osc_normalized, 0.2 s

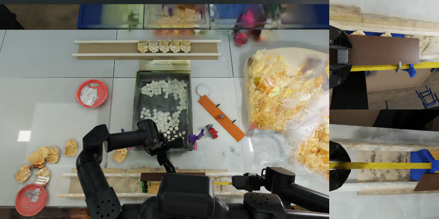R 132 -329 90, -1 26 -97, 100 1 0, 12. L 176 8 99, -65 -40 -65, -71 0 70, 26. Camera 74 59 1389, 35 0 -94, 0 -100 0

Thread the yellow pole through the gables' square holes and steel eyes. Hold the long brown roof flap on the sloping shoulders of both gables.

[-0.010, 0.012, -0.019, -0.007, 0.002, 0.000, 1.00, 0.000, 0.000, 0.000, 0.002, -0.004, 0.000, 1.00]
